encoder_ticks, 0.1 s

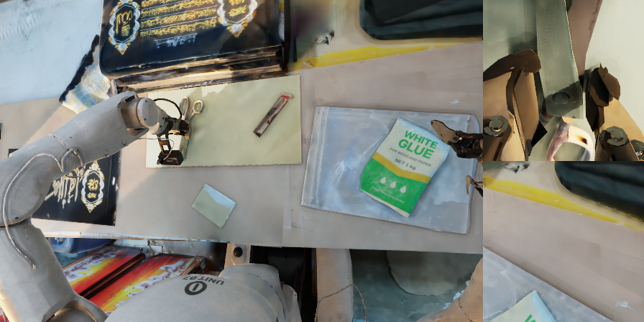R joints -88 -56 130 -107 -29 -40 55, 455 -442 237, 89 37 -27, 39 -92 2, 120. L joints -27 -70 67 -77 115 -14 38, 470 264 18, 0 0 -100, -1 100 0, 26. Camera 300 -199 818, 8 30 -95, 3 -95 -30
1042,1416,3526,833,1719,1593,2672,120,1746,1252,2809,1177,3357,1886,2476,26

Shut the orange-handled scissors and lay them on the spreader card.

1042,1416,3526,833,1719,1593,2672,120,1748,1253,2811,1181,3358,1891,2481,0
